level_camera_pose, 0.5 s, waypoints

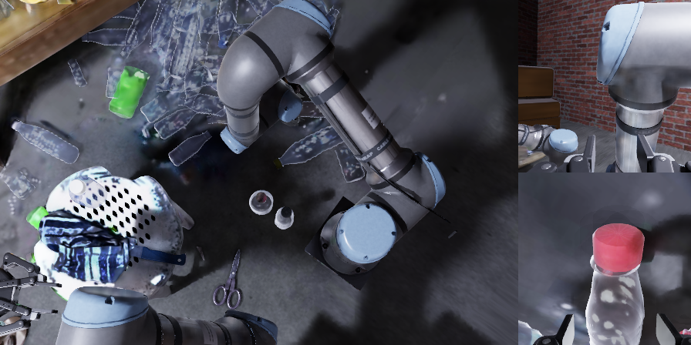R 127 1814 583, 50 87 -2, 4 0 100, 73. L -345 1055 9, 99 -8 -8, -8 -5 -100, 40. Camera 1844, 0 98 21, 100 0 0
R532953396550587498504500600073 L414764252599492492492495400040

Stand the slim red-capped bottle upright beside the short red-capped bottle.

R532954396550587498504500600069
